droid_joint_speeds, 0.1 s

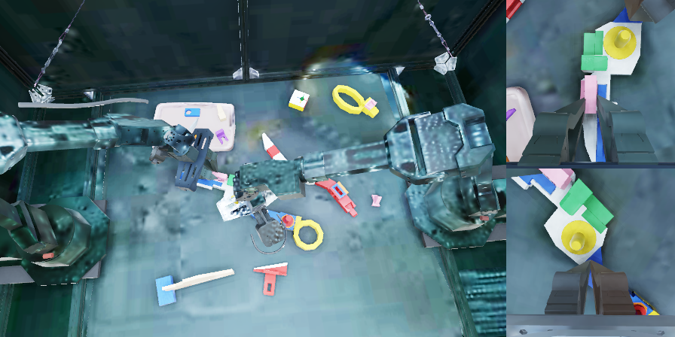R joints -5 33 -9 -1 64 -116, 43 22 26, 2 1 -100, 37 -93 -1, 0. L joints 28 9 34 -25 34 -114, 127 104 41, -10 -35 -93, -94 33 -2, 13. Camera -168 27 795, 37 -3 -93, -9 -100 -1

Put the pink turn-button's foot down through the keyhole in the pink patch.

[0.00, 0.00, -0.01, -0.04, 0.01, 0.02, 1.00, 0.00, 0.01, 0.00, -0.01, -0.01, 0.01, 0.53]
